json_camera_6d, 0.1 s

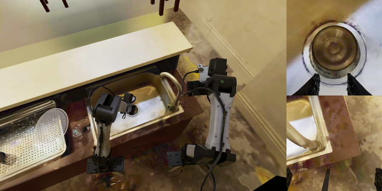R 268 -33 767, -1 2 100, 100 -8 1, 94. L -96 102 1177, 12 12 99, 96 24 -14, 33. Camera 963, -2 -49 -87
{"right": {"position": [0.268, -0.033, 0.767], "rotation": [-0.083, -0.996, 0.021, 0.996, -0.083, 0.011], "gripper": 0.094}, "left": {"position": [-0.096, 0.102, 1.177], "rotation": [0.253, -0.963, 0.087, 0.960, 0.239, -0.144], "gripper": 0.033}}

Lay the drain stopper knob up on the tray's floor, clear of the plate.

{"right": {"position": [0.268, -0.033, 0.767], "rotation": [-0.082, -0.996, 0.021, 0.997, -0.082, 0.011], "gripper": 0.094}, "left": {"position": [-0.093, 0.102, 1.194], "rotation": [0.256, -0.963, 0.089, 0.960, 0.243, -0.140], "gripper": 0.034}}
